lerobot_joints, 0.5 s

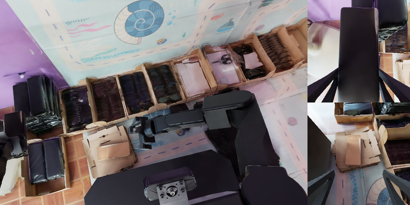R joints -52 21 104 -84 -49 8 17, 332 62 185, 5 71 -70, 100 -6 1, 99. L joints 14 -71 -36 84 70 9 -39, 407 541 279, 49 10 -86, 3 -99 -10, 72. Camera 96 30 1182, 35 -9 -93, -24 -97 0
{"right_j1.pos": -52.5, "right_j2.pos": 21.4, "right_j3.pos": 104.3, "right_j4.pos": -84.5, "right_j5.pos": -48.7, "right_j6.pos": 8.3, "right_j7.pos": 16.8, "right_grip.pos": 99, "left_j1.pos": 14.3, "left_j2.pos": -70.8, "left_j3.pos": -36.1, "left_j4.pos": 83.6, "left_j5.pos": 70.0, "left_j6.pos": 9.1, "left_j7.pos": -38.9, "left_grip.pos": 72}

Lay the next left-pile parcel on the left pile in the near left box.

{"right_j1.pos": -52.5, "right_j2.pos": 21.4, "right_j3.pos": 104.3, "right_j4.pos": -84.5, "right_j5.pos": -48.7, "right_j6.pos": 8.3, "right_j7.pos": 16.8, "right_grip.pos": 100, "left_j1.pos": -0.4, "left_j2.pos": -76.6, "left_j3.pos": -36.4, "left_j4.pos": 90.8, "left_j5.pos": 73.9, "left_j6.pos": 13.7, "left_j7.pos": -25.1, "left_grip.pos": 31}
